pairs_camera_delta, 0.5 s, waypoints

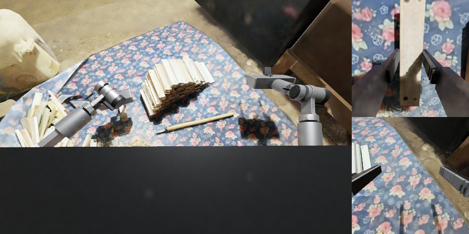R 392 -202 823, 0 -40 92, 100 0 0, 92. L -288 -55 891, -9 16 98, 95 -29 13, 30. Base. Camera 842, 0 -40 -92

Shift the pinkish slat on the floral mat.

L: position x=-19 y=+2 z=+26 rotation rx=-0.2 ry=-2.7 rz=-5.8 grip=-30
